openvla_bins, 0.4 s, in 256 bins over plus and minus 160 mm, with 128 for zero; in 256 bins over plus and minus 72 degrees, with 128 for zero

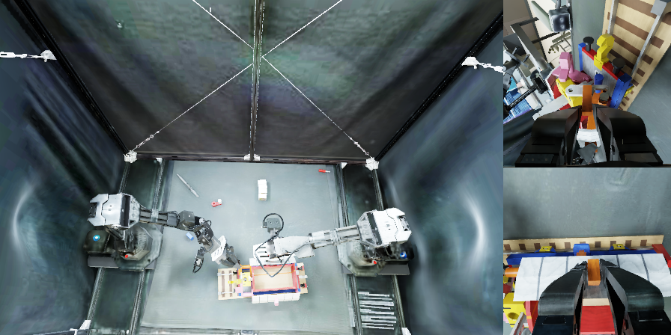R 78 334 1066, -4 39 92, 100 -4 6, 11. L -51 367 1055, 64 75 19, -6 -20 98, 11. Camera 1235, 2 -45 -89

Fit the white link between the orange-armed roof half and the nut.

128 128 128 128 128 128 0 128 125 130 129 128 128 0
